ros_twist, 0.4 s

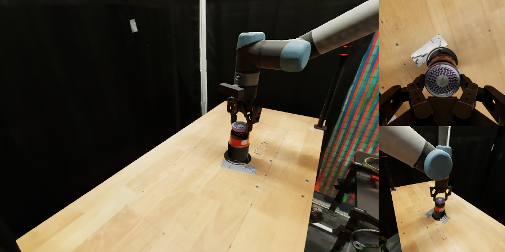R 584 84 144, 0 0 -100, 95 -31 0, 63. Camera 339 660 464, 58 -67 -47, -77 -64 -3

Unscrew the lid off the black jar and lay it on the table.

twist: {linear: {x: 0.001, y: -0.001, z: 0.010}, angular: {x: 0.00, y: 0.00, z: 0.00}}
gripper: {position: 0.023}
